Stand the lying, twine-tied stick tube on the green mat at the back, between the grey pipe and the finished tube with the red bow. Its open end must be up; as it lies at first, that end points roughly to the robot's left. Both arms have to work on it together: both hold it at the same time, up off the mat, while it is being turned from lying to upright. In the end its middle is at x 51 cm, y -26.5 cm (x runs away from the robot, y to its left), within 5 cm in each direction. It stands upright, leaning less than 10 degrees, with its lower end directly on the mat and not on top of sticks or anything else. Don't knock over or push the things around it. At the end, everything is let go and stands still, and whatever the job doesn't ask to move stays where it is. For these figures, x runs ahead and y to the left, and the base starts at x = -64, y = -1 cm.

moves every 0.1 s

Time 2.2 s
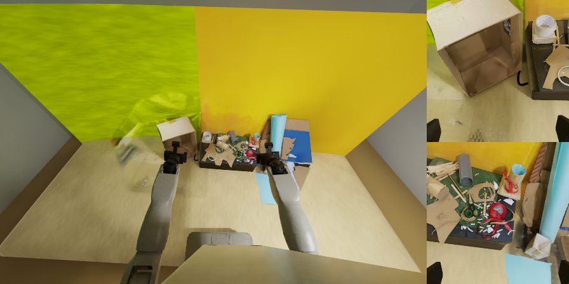C553 R584684361510561579599483501089e576652209 L439682361491560580599517499089e445652210 E500553

B505498499
L497498501 B510496500
L497498501 B514495500
L497498501 B517493500
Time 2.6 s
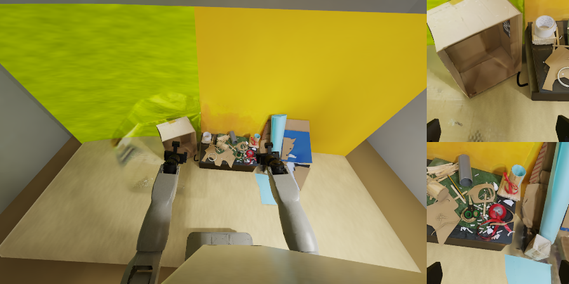C553 R586683362511561579599483499089e574651211 L440681365492560580599517497089e444651213 E500553

L498498500 B519493500
B519493500
B519493500
B519493500
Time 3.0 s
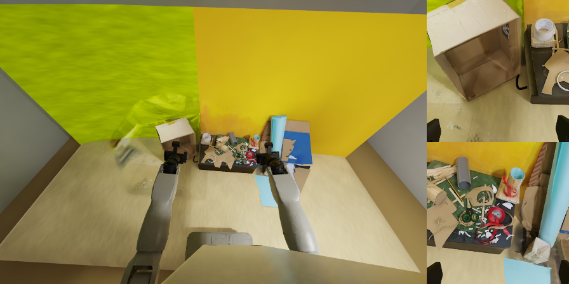C553 R585682367509561579599483501089e577651216 L439680367490560579599517499089e447650215 E500553

B519492500
B519492500
B519492500
B519492500
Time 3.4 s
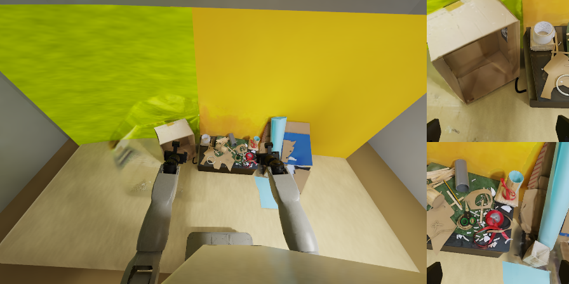C553 R589683366509561579599483502089e582652214 L443682364490560579599517500089e452652212 E500553

B519493500
B519493500
B519493500
B519493500
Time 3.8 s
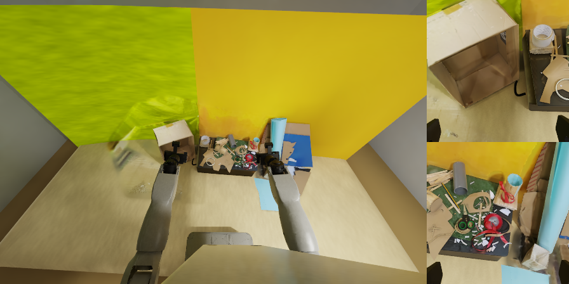C553 R590683365509561579599483502089e583652213 L444682364490560579599517500089e452652212 E500553

B519492500
B519492500
B519492500
B519492500
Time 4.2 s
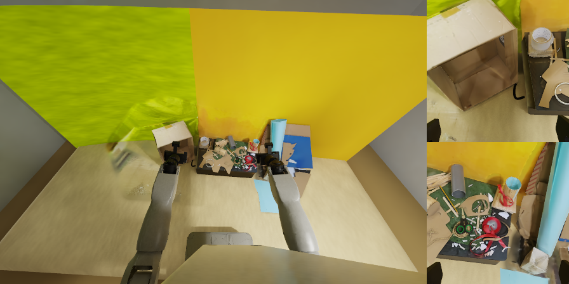C553 R585683364510561579599483501089e577651212 L440681364491560580599517499089e446651212 E500553

B519493500
B518493500
B518493500
B518493500
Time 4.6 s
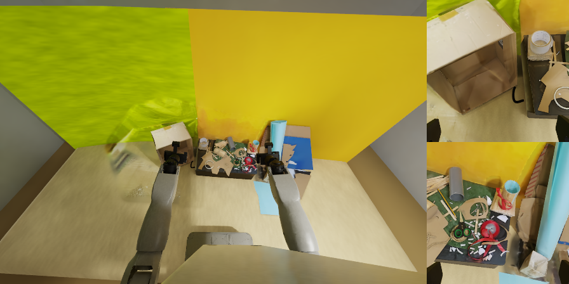C553 R585685361510561579599483501089e577653210 L440683361491560580599517499089e447653209 E500553

B519492500
B519492500
B519492500
B519492500
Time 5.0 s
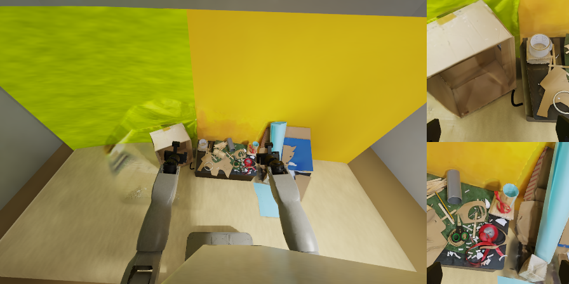C554 R586684358510561579599483501089e577652207 L440682359491560580599517499089e447652207 E500553

B519493500
B519493500
B519493500
B519493500
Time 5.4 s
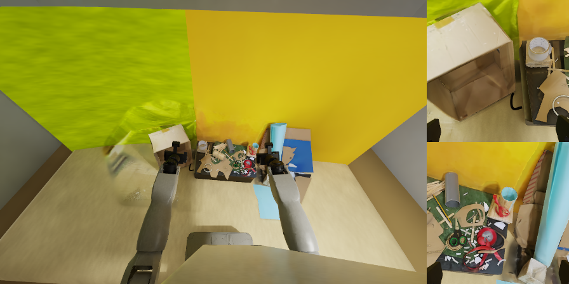C553 R587686359511561579599483500089e577654208 L441684361492560580599517498089e446654209 E500553

B519492500
B519492500
B519492500
B519492500
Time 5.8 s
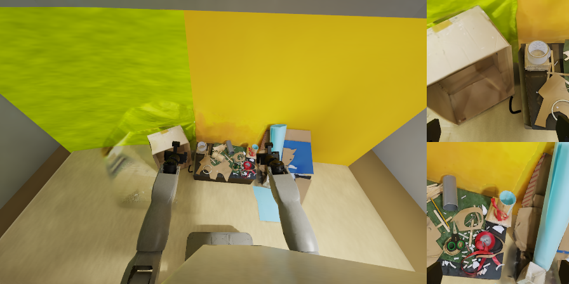C553 R584684361511561579599483499089e573653209 L438683363492560580599517497089e443653211 E500553

B519493500
B519493500
B519493500
B519493500
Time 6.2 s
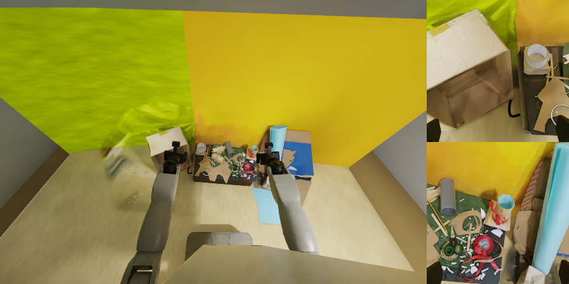C554 R583684362510561579599483501089e575653210 L438683362491560580599517499089e444653210 E500553

B519492500
B519492500
B519492500
B519492500
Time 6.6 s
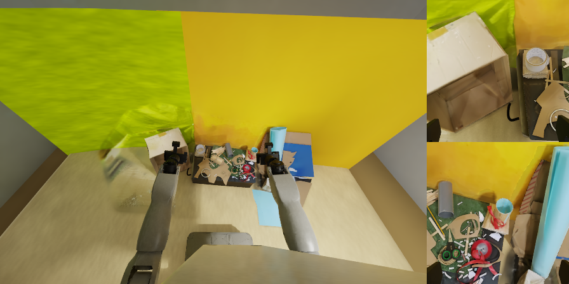C553 R589682363510561579599483501089e580650211 L443680363491560580599517499089e450650211 E500553

B519493500
B519493500
B519493500
B518493500
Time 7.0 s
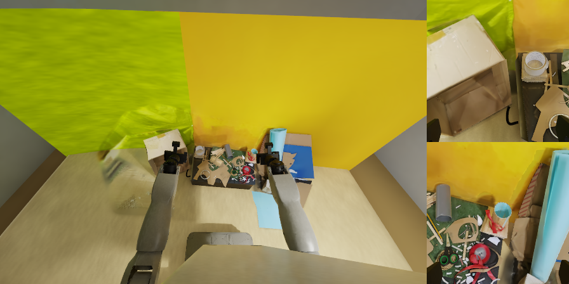C553 R587682366510561579599483500089e578651214 L442681367491560580599517498089e448651215 E500553

B518492500
B518492500
B519492500
B519492500
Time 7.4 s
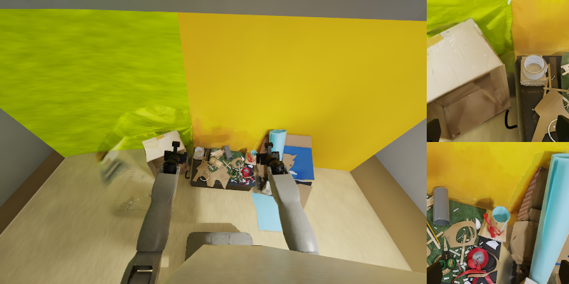C554 R588685362511561579599483500089e578653210 L443683363492560580599517498089e448653212 E500553

B519493500
B519493500
B519493500
B519493500
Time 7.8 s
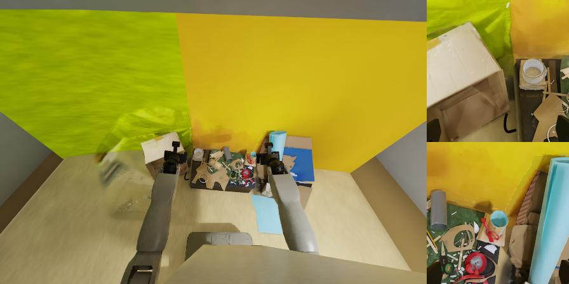C553 R589683365510561579599483501089e581651214 L443681365491560580599517499089e450651214 E500553

B519492500
B519492500
B519492500
B519492500
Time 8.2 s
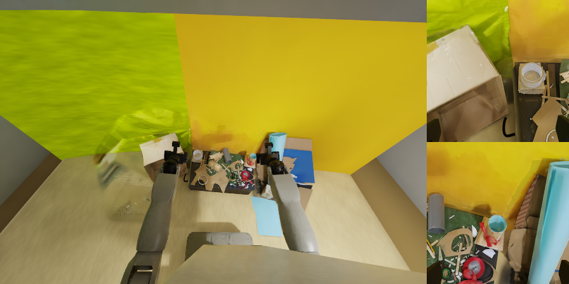C553 R588680364511561579599483500089e578649213 L442679367492560580599517498089e447649215 E500553

B519493500
B519493500
B519493500
B519493500
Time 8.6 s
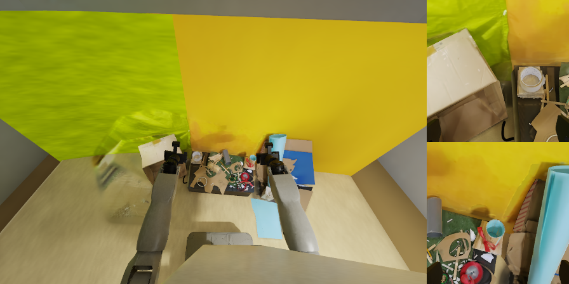C553 R587681370510561579599483501089e579650218 L442680370491560580599517499089e448650218 E500553

B519492500
B519492500
B519492500
B519492500
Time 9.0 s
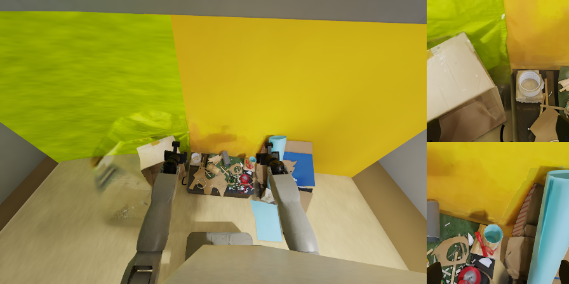C553 R590686364510561579599483501089e581655213 L444685364491560580599517499089e451655213 E500553

B519493500
B519493500
B519493500
B519492500
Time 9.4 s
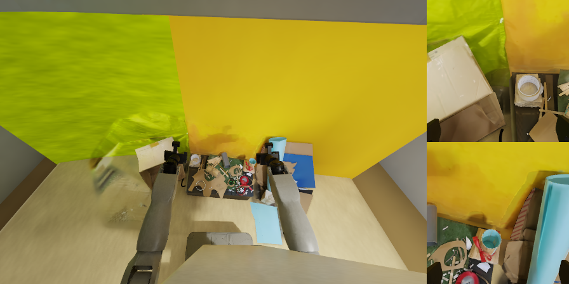C553 R588685363511561579599483499089e578653211 L443683365492560580599517497089e448653213 E500553

B519492500
B519492500
B519493500
B518493500
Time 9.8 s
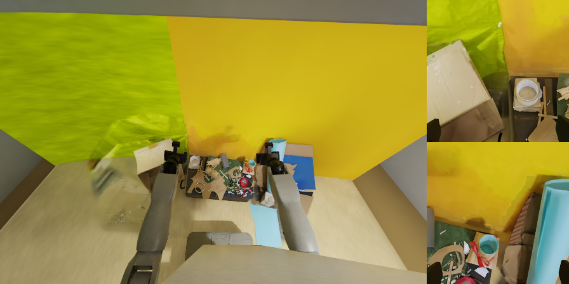C553 R588681364509561579599483501089e580650213 L442680364491560580599517499089e450649212 E500553

B518493500
B518492500
B519492500
B519492500
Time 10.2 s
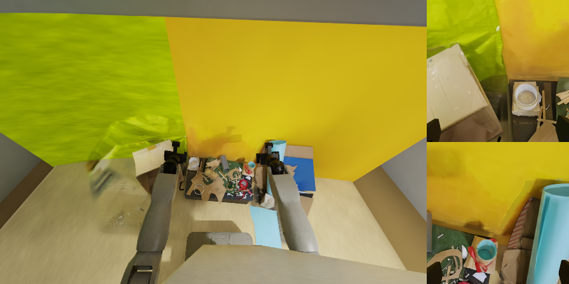C553 R586683363510561579599483501089e578652211 L441682363491560580599517499089e448652211 E500553

B519493500
B519493500
B519493500
B519492500
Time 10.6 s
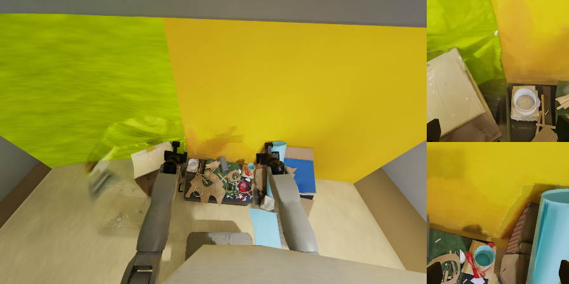C553 R591687363511561579599483500089e581655211 L445685364492560580599517498089e450655212 E500553

B519492500
B519492500
B519493500
B519493500
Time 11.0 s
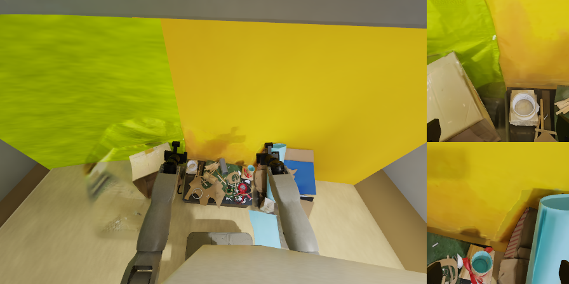C553 R587681366511561579599483499089e577650215 L442680369492560580599517497089e446650217 E500553

B519493500
B519492500
B519492500
B519492500
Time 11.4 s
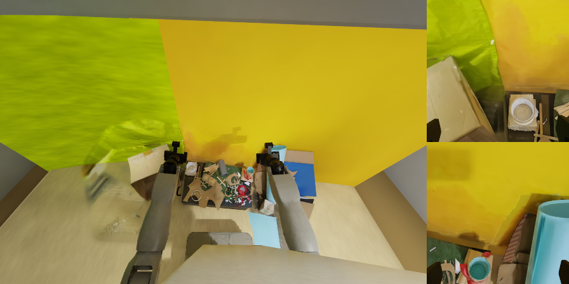C553 R589683366509561579599483501089e581652215 L443682366490560580599517499089e451652214 E500553

B519493500
B519493500
B519493500
B519492500
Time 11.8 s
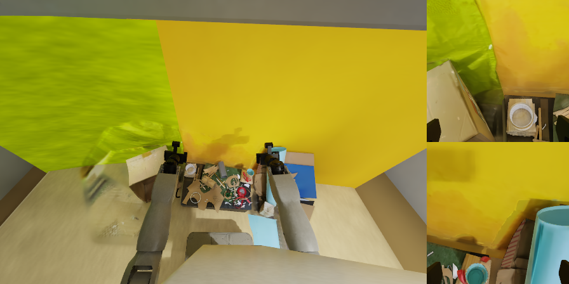C553 R588684364510561579599483500089e579652212 L443682365491560580599517498089e449652213 E500553

B519492500
B519492500
B519493500
B519493500
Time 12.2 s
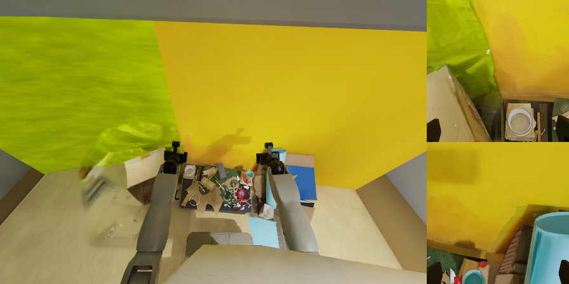C554 R585684364510561579599483501089e576653212 L439683364491560580599517499089e446653212 E500553

B519493500
B518492500
B518492500
B518492500
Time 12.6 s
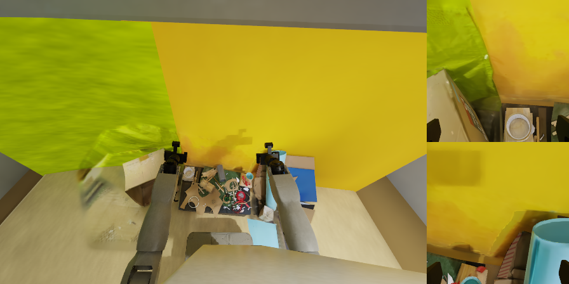C553 R588682366510561579599483501089e580650214 L443680366491560580599517499089e449650215 E500553

B519493500
B519493500
B519493500
B519493500
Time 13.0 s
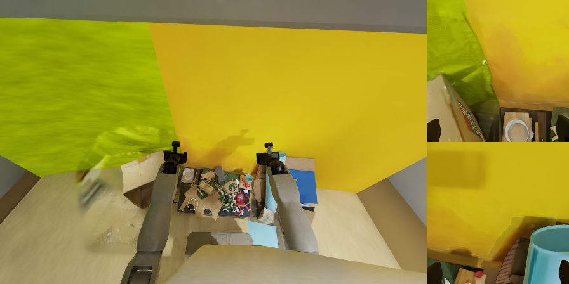C553 R588683362510561579599483500089e578652211 L442682363491560580599517498089e448652211 E500553

B514494500
B510496500
B505497500
hold
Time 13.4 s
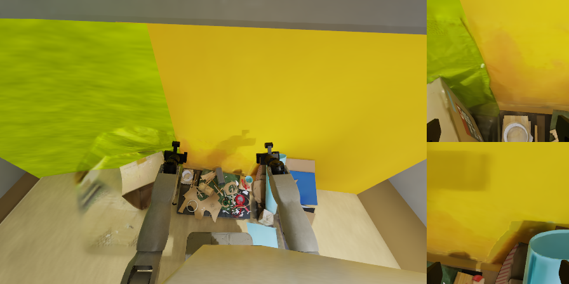C554 R585686363510561579599483501089e577655211 L440684363491560580599517499089e446654211 E500553

hold
hold
R497501499500499500500 L502503494501502496500
R494502498499498500500 L503506488502504493500
R485506496498496499500 L505511477503507488500
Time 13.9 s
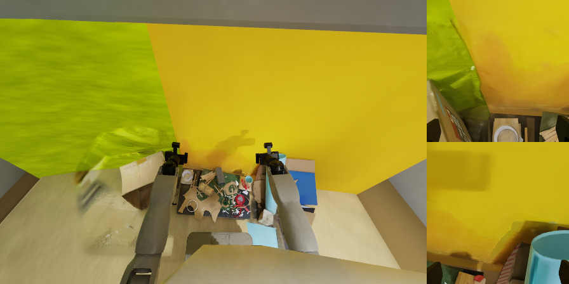C554 R583686363509561579599483502089e577655211 L442685361499558581599509495089e445654208 E500553

R478509494496494499500 L503515469503508485500
R473513492495493498500 L504517466504509484500
R472515490495492498500 L504518467504509484500
R471516490495492498500 L506518469504509484500
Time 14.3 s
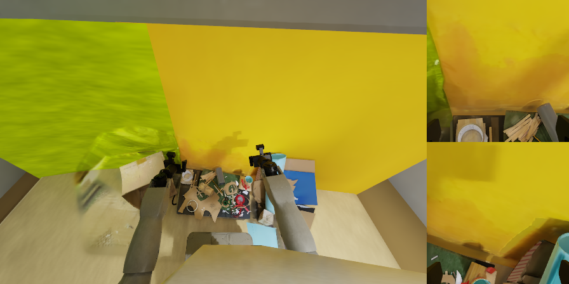C554 R571690360502565576597482513089e578654210 L445689350523550584597486481089e442653196 E500553

R471518489495492498500 L504518470504509484500
R472518490495492497500 L504520470504509484500
R471517491495492498500 L504520470504509484500
R472517491494492498500 L503521471503509484500
